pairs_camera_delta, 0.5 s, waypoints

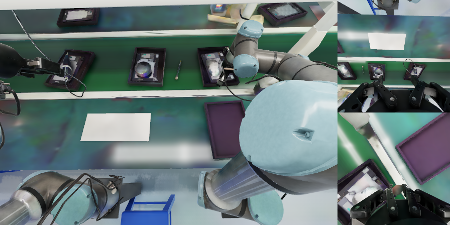R 279 -166 786, -3 40 92, -51 78 -36, 35. L -373 -119 449, 1 -3 100, -100 3 1, 87. Camera 753, -2 -41 -91

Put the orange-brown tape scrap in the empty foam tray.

R: position x=+73 y=+149 z=-33 rotation rx=-1.2 ry=+10.1 rz=+15.5 grip=-35
